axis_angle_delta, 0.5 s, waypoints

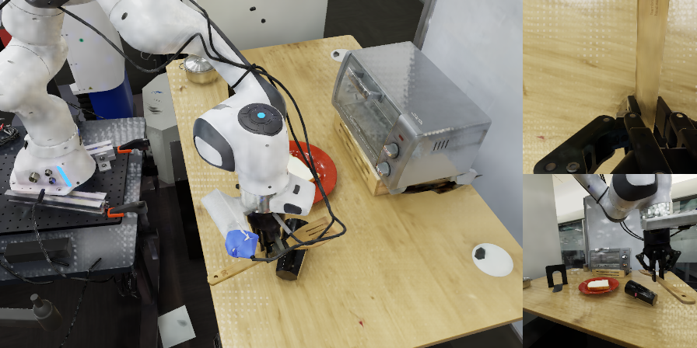R 495 -432 135, 2 -6 -100, -35 94 -6, 20. Camera 420 -932 902, 9 68 -73, 99 -13 -1

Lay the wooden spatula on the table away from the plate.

position: 6.4 -10.5 -2.4; rotation: 0.96 -0.28 -0.07 2.9; gripper: 0.0
